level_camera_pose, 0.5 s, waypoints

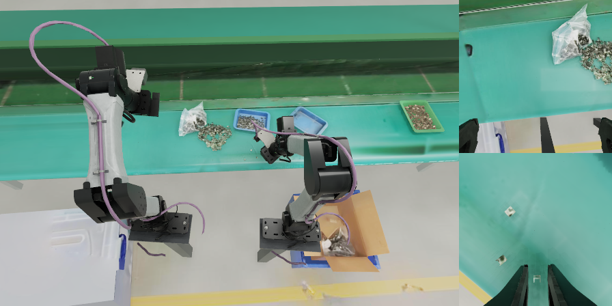R 160 872 485, -31 89 33, 72 -1 69, 14. L -258 587 482, 1 88 48, 100 2 -5, 90. Camera 894, 2 87 48, 100 -2 0
R540718371469589533572499569014 L435647370501588548600502495090

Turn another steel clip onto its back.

R540719371469590532572501569015
